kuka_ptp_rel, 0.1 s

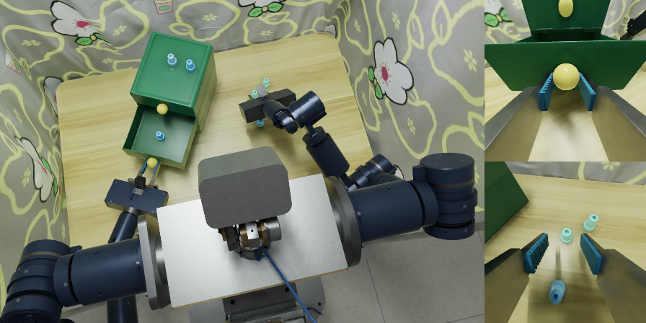R joints 121 -96 -115 -89 -4 81 20, 471 -140 76, 64 9 -77, 13 -99 -1, 43. L joints 125 92 86 104 -95 -29 -75, 303 229 114, 86 -42 -29, -44 -90 -1, 31. Camera -36 22 1227, 25 -5 -97, -21 -98 0

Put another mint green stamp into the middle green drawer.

R: PTP_REL {A1 0.14, A2 -0.11, A3 0.77, A4 4.32, A5 -0.03, A6 -4.33, A7 -0.47}
R: GRIP(41.8)
L: GRIP(0.0)
